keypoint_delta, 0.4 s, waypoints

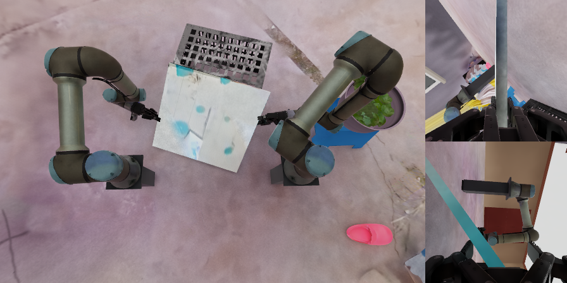R 235 1209 436, -99 -6 -13, 7 -100 -4, 88. L -335 1319 492, 90 13 -42, 17 77 62, 19. Camera 1465, 0 97 25, 100 0 0

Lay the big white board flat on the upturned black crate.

R492506486499499500500499501 L494493502495487485502516509
